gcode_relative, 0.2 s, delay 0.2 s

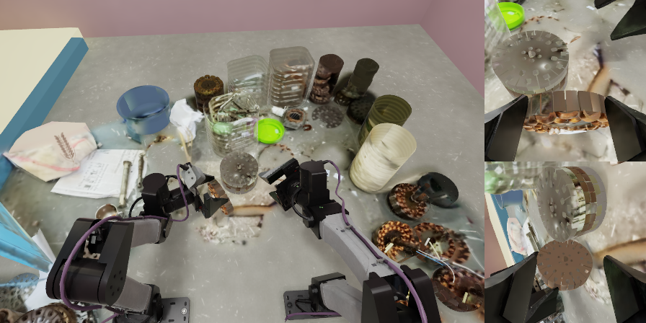R 318 -112 129, 77 35 -54, -39 -42 -82, 75. L 315 46 119, 45 -88 -12, -89 -46 2, 87. Camera -85 -5 837, 57 -3 -82, -6 -100 0

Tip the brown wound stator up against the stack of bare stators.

T1 G91 G1 X-1.4 Y-21.3 Z17.3 A-0.6 B2.8 C2.0 S75.2
T2 G91 G1 X2.1 Y-2.3 Z-0.3 A0.2 B-0.4 C-0.2 S87.0
